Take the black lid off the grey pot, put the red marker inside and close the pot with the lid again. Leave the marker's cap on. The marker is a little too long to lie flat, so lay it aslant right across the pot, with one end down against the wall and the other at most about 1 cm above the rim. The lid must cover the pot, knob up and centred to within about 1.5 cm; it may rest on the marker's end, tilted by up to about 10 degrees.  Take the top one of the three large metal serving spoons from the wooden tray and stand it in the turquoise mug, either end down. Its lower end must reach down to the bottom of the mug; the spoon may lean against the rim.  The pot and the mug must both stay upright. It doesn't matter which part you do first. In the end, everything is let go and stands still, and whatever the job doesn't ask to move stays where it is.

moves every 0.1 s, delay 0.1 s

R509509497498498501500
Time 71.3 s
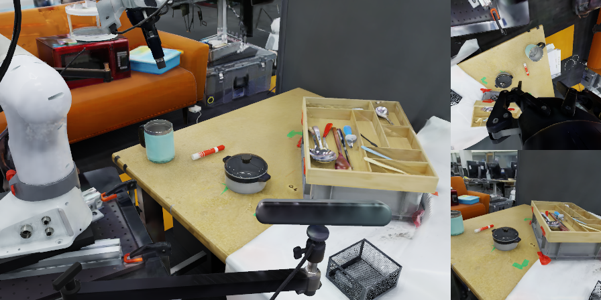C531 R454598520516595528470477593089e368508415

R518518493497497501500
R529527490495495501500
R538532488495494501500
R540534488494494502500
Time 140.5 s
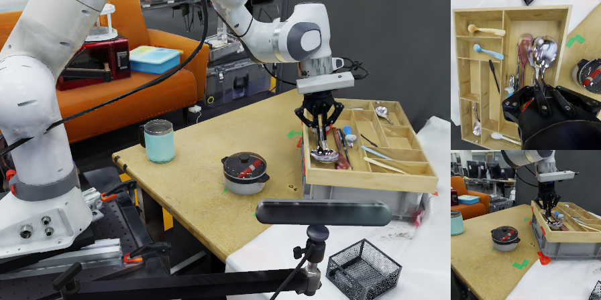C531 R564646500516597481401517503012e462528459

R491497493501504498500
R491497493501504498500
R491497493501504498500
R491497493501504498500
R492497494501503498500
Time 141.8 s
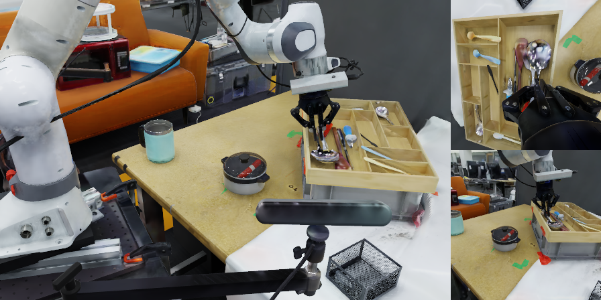C531 R561646498518597481402519507012e459525458

R502501501
R502501501
R502501501
R502501501
R502501501
R502503501500500500506
R502505501500500500506
R502507501
R502508501
R502508501
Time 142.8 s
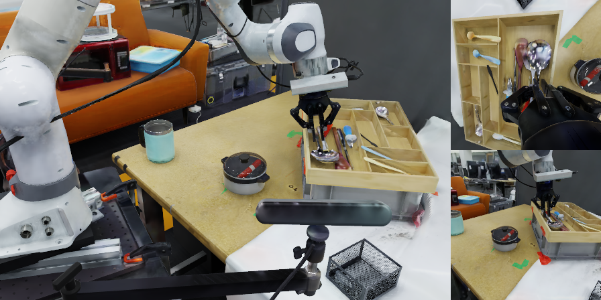C531 R561646498518597481402519506018e459525458

R502508501
R502506501
R502505501
R502503502
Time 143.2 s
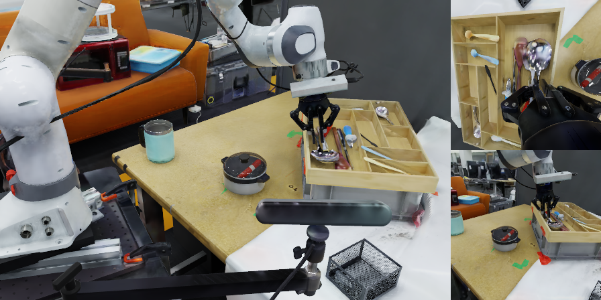C531 R561648498517597481402519506018e460526458

R502503502
R502502502
R502502501
R502501501
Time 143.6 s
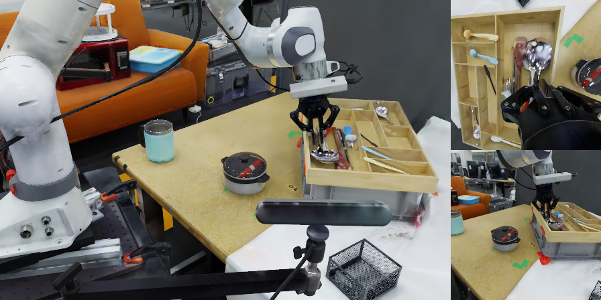C531 R561648498518597481402519507018e460526458

R502501501
R502501501
hold
hold
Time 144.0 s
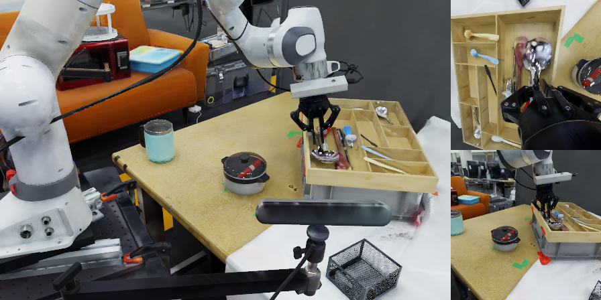C531 R562648498518597481402519507018e460526458

hold
hold
hold
hold
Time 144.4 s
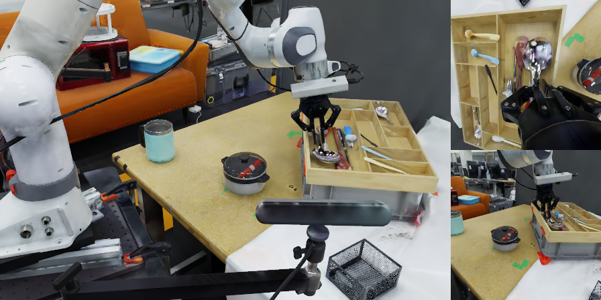C531 R562648498518597481402520507018e460526458

R499501500500500501482
R499501500500500501482
R498501500500500501486
R498501499500500501493
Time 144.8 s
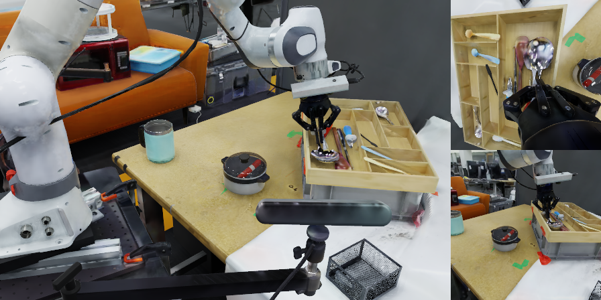C531 R562648498518597481402520507007e460527458

R498501499500500501493
R498501499500500501494
R498501499
R498501499
R498501499
R498501499
R498501499
R498501499
R498501499
R498501499
R498501499
R498501499
R498501499
R498501499
R498501500
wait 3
R499497500
R499493500
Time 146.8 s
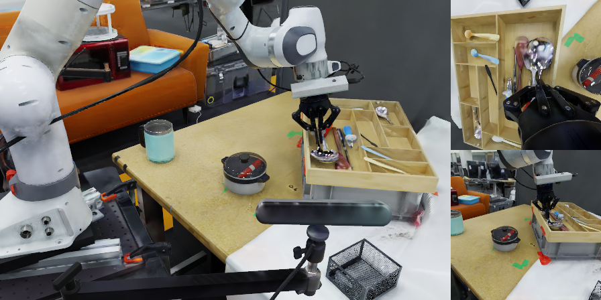C531 R562648498518597481402519507006e460527458

R499488500
R499482500
R500472500
R502461500
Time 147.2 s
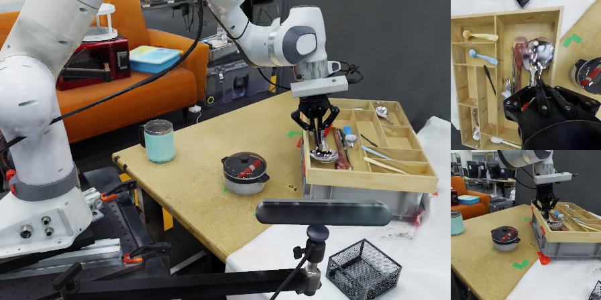C531 R560648498515597481402517507006e460526458

R504452501
R504446502
R504455502501499497494
R504466502501499497494
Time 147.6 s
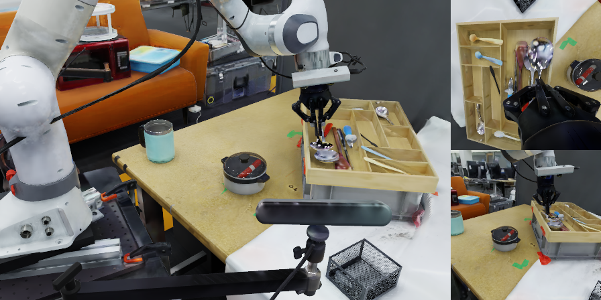C531 R561639498515597480402517507006e458524457

R504477501501499497494
R504483501
R504484501
R504484501
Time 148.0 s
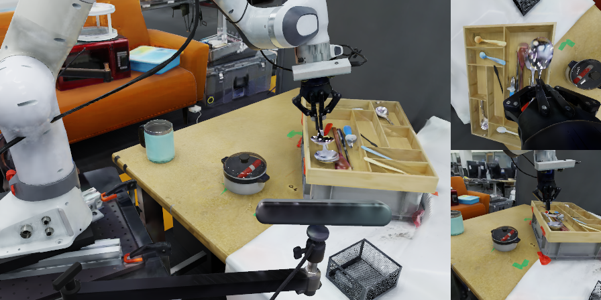C531 R561637498515597480402517507006e457522457

R503485501
R502488501
R501493500
R499498500
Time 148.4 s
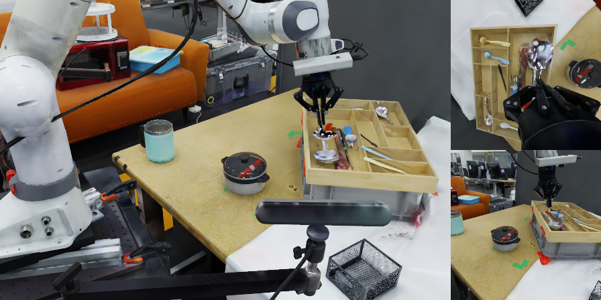C531 R562633498518597481402519507006e456521456

R498502499
R498503499
R499502499
hold
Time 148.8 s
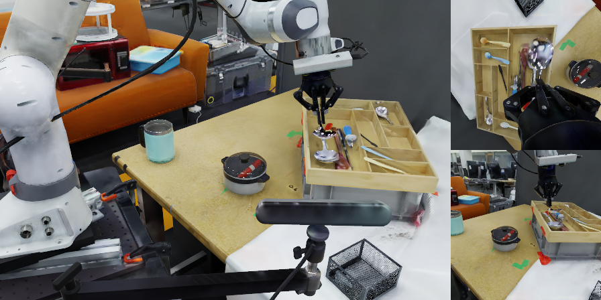C531 R561633498517597481402519506006e455521456

hold
hold
hold
hold
hold
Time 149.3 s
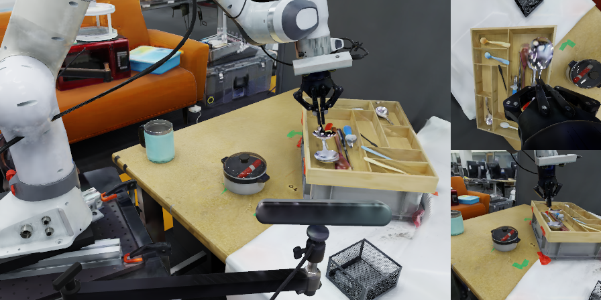C531 R561633498517597481402519506006e455521456

hold
hold
R487493504
R475486509
R473484509
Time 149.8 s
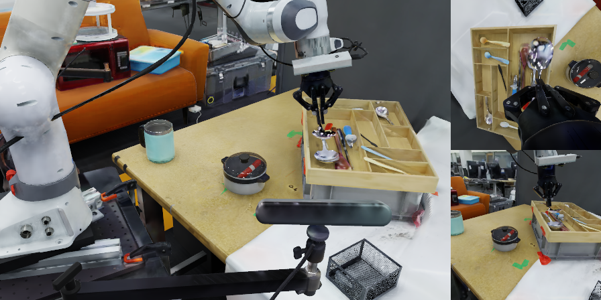C531 R560632499517597482402519506006e454519456

R465482511503498502494
R459483511505497504494
R455485512507495505494
R453487512509492506494
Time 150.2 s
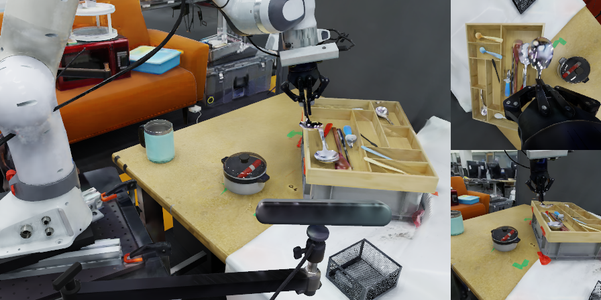C531 R549628504515598486401516503006e448514454

R452488511511490507494
R454490510511490507494
R454490510512489507494
R453490511512489508494
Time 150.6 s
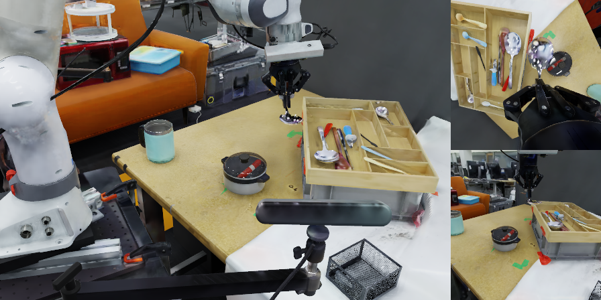C531 R536625509508600499401508494006e440508451

R455490512512489507494
R455490513512489507494
R455491514512489507494
R455491514512489507494
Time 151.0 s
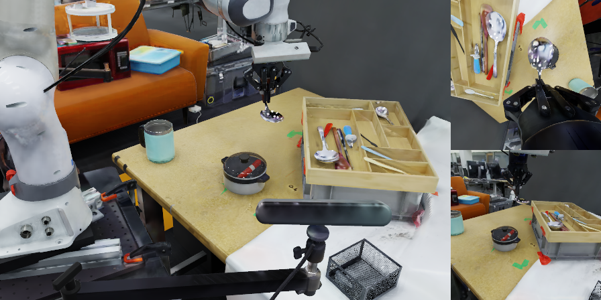C531 R522623513499599512401501483006e432504448

R454492514512489507494
R453493515512489507494
R452493515512488507494
R451493515512487508494
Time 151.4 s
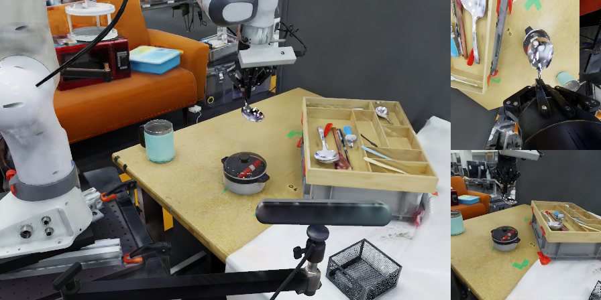C531 R508622518490596524404497472006e426502447

R450493515513487509494
R456493514512488508494
R456494515512488509494
R455494516512487509494
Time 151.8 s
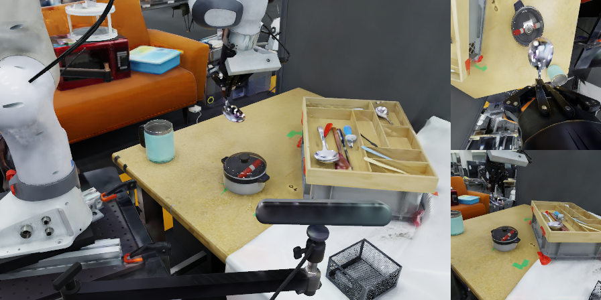C531 R495623522480592534409495460006e421501447

R457494517512488509494
R456494518513488509494
R454495519513487509494
R454495520513487509494
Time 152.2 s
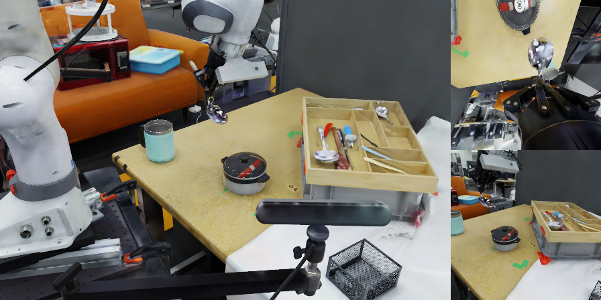C531 R482624526468585541414493449006e419500447

R453495521514487509494
R452495522514487509494
R453495522514488509494
R453495523514487509494
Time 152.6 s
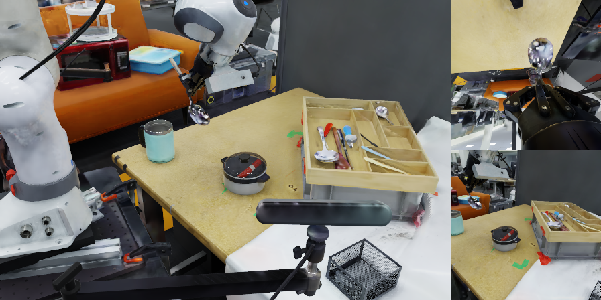C531 R468625530456577547422493438006e419500448

R452495524514487510494
R454496524514487510494
R455497525514487510494
R458497524514488510494
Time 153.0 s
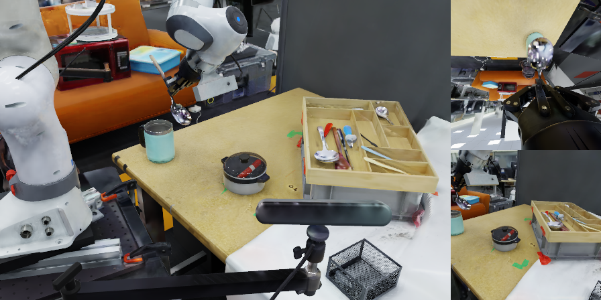C531 R455626534445568549430496428006e420500449

R462496523513490510494
R468496521511491509494
R478494518508493507494
R482493517508494506494
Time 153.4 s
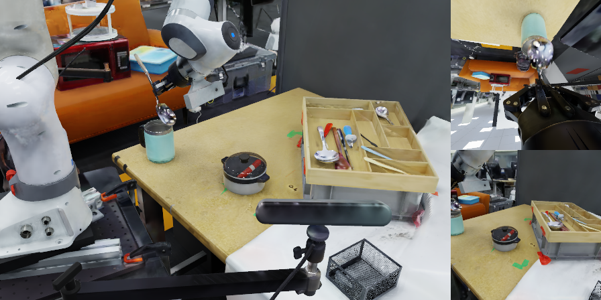C531 R445628537437560549437498422006e423501450

R484492517507495506494
R485491517507495506494
R485491516507496506494
R487491516506496506494
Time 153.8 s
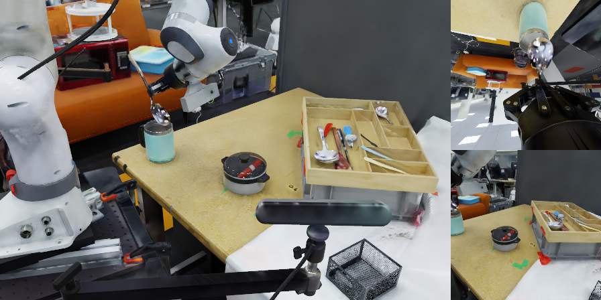C531 R441628538434557549440500420006e425502451

R487491516506496505494
R487491516506496505494
R488491516506496505494
R491491514505497505494
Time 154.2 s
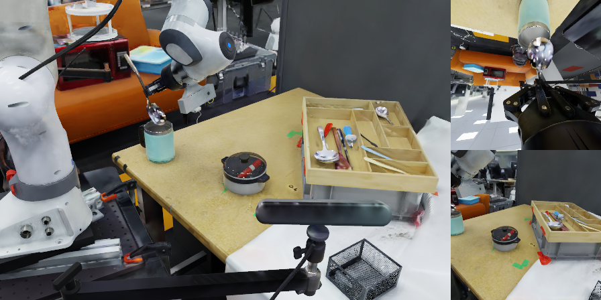C531 R438628540432554549442501418006e426503451

R494491513504498504494
R496490513504498504494
R497490513503499504494
R497489513503499504494
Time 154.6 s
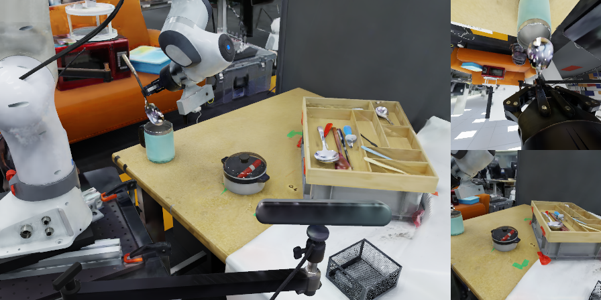C531 R437628540431554549443502418006e426503452

R497489513503499504494
R499491512503499503494
R501494509502499502494
R502497505
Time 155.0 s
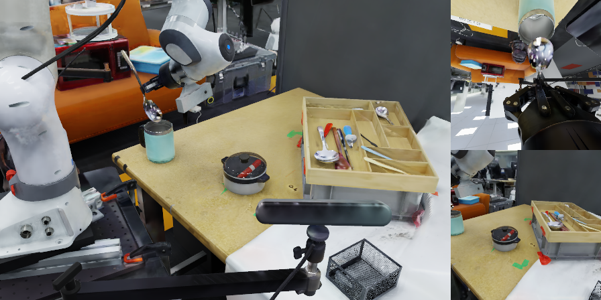C531 R436626542430551550444502417006e427503452

R502499502
hold
hold
hold
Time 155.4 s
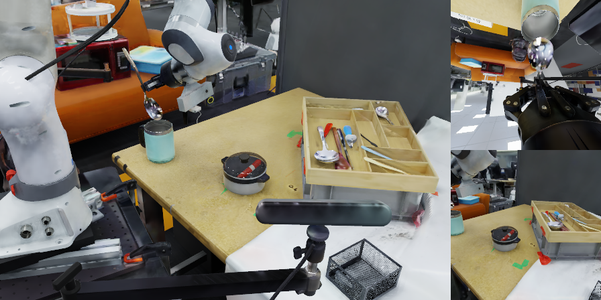C531 R437626543429549550443502418006e428504452

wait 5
R504507500
R509513501
R509527500
R509541500
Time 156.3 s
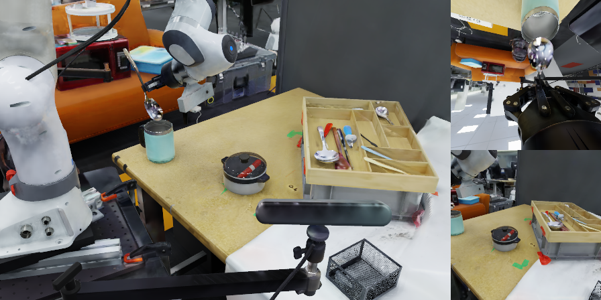C531 R438627543429549551443502418006e431505453

R507552500
R505554500
R504543501
R505538502
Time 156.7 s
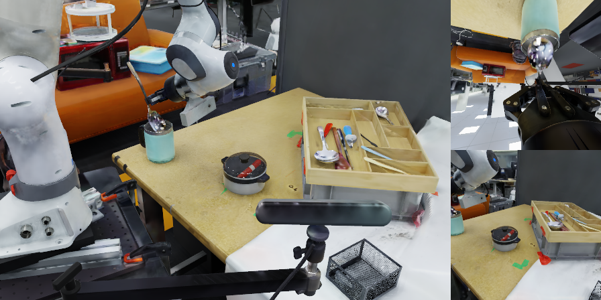C531 R439639542429549551442501418006e439509455

R506533502
R505526501
R504524501500498498494e523515500
R504522500500498497494e522515498
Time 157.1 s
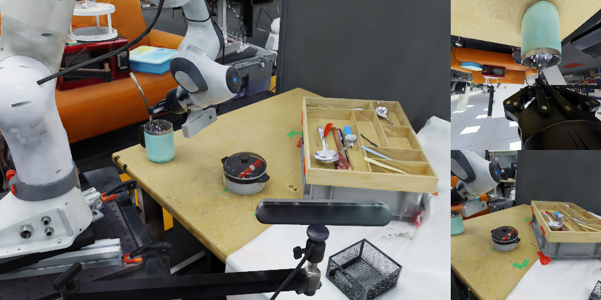C531 R439646543429548551442501418006e446514457

R504520500
R503515501
R503513501
R503512501
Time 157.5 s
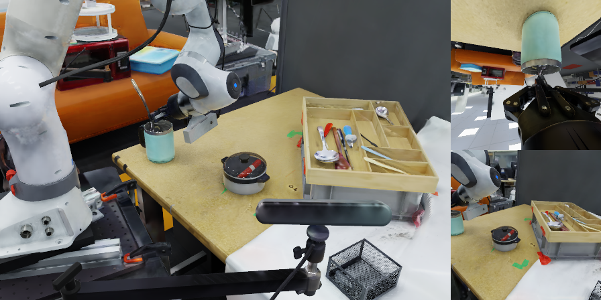C531 R440650542429549550443501418006e450516457

R503513501
R503514500e520513491
R503513500e520513489
R503510501
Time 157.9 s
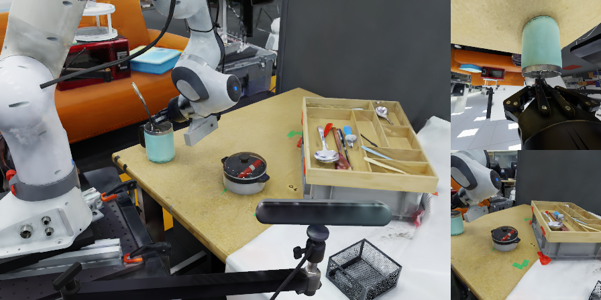C531 R440653542429550549444501417006e452518457

R503507501
R502505502
R501503502
R501503502
